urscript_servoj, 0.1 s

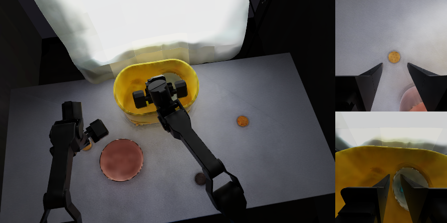R joints 24 149 134 -16 15 7, 656 -1 111, 86 10 -49, 14 -99 3, 23. L joints 1 126 108 -60 -6 -27, 478 278 61, 21 11 -97, 48 -88 0, 56. Camera 149 20 996, 41 -5 -91, -12 -99 0
servoj([0.4212, 2.6032, 2.3384, -0.2713, 0.2639, 0.1217]) # right
rq_move(187) # right
servoj([0.0196, 2.2045, 1.8882, -1.0391, -0.1077, -0.4647]) # left
rq_move(89) # left

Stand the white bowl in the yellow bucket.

servoj([0.4212, 2.6023, 2.3384, -0.2723, 0.2639, 0.1183]) # right
rq_move(198) # right
rq_move(88) # left
